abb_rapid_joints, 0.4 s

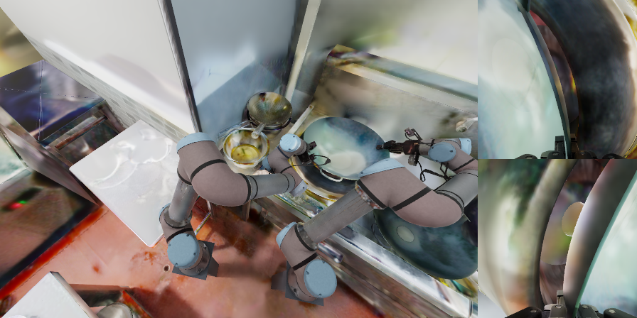R joints 38 -46 57 -82 -45 -57, 692 -622 184, 42 61 -67, -12 77 63, 7. L joints 39 -64 100 -169 -85 -73, 597 -231 183, 50 -46 -73, -23 75 -62, 6. Camera -82 24 1027, 55 10 -83, 18 -98 0
T_ROB_R: MoveAbsJ [38.4,-45.9,57.1,-81.9,-45.5,-57.1], vmax, fine, tool0;
T_ROB_R: g_MoveTo 6.6;
T_ROB_L: MoveAbsJ [39.0,-63.6,100.1,-168.6,-84.7,-72.9], vmax, fine, tool0;
T_ROB_L: g_MoveTo 6.2;

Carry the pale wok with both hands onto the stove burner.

T_ROB_R: MoveAbsJ [38.4,-45.2,57.2,-82.5,-45.5,-57.1], vmax, fine, tool0;
T_ROB_R: g_MoveTo 0.0;
T_ROB_L: MoveAbsJ [38.9,-62.6,100.2,-169.7,-84.4,-73.0], vmax, fine, tool0;
T_ROB_L: g_MoveTo 0.2;
